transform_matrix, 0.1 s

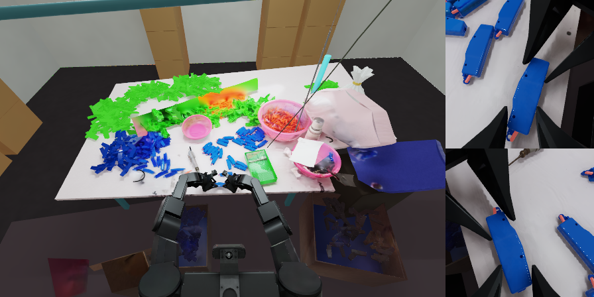R 583 15 33, 31 64 -71, 90 -43 1, 28. L 586 76 32, 22 -66 -72, -95 -31 0, 29. Camera -50 2 1146, 64 2 -77, 0 -100 -3
right matrix: 0.297 0.904 0.306 0.583 0.642 -0.427 0.637 0.015 0.707 0.007 -0.707 0.033; gripper: 0.028
left matrix: 0.220 -0.951 0.218 0.586 -0.683 -0.310 -0.661 0.076 0.696 -0.004 -0.718 0.032; gripper: 0.029

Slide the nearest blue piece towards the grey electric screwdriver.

right matrix: 0.275 0.922 0.273 0.589 0.651 -0.388 0.653 0.039 0.707 -0.002 -0.707 0.030; gripper: 0.012
left matrix: 0.253 -0.933 0.257 0.591 -0.664 -0.360 -0.656 0.101 0.704 -0.005 -0.710 0.032; gripper: 0.012
